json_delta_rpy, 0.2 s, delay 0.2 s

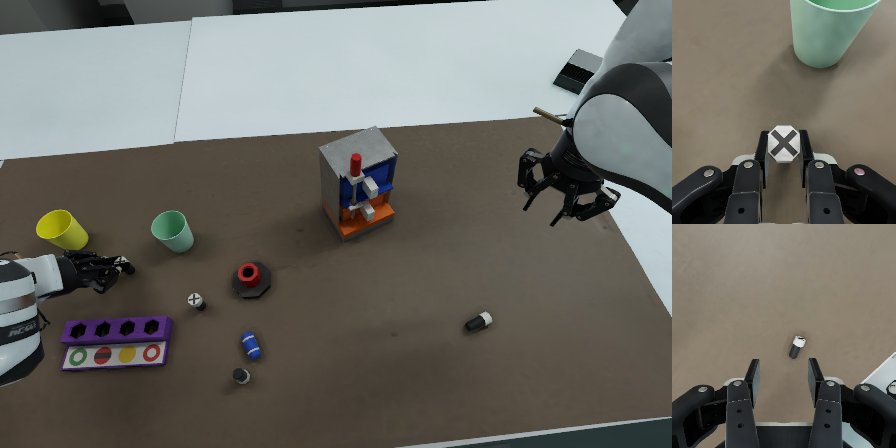R 440 -373 293, -7 -1 -100, -76 -64 6, 44. L 544 443 49, 50 -44 -75, -65 -76 0, 24. Camera 145 -5 810, 51 -5 -86, -10 -99 0

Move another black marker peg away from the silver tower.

{"right": {"grip": 0.50}, "left": {"grip": 0.00}}
